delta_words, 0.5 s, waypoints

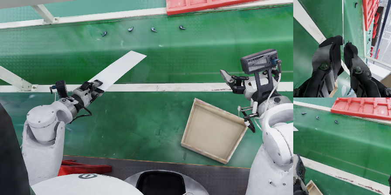R 154 556 306, -22 24 95, 97 -2 23, 120. L -328 668 339, 41 52 75, 24 -86 46, 1. Camera 856, -20 91 37, 98 21 0

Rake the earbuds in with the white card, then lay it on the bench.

L right 48 up 14 away 43 tipnear 2 cw 1 tipleft 1 close 1
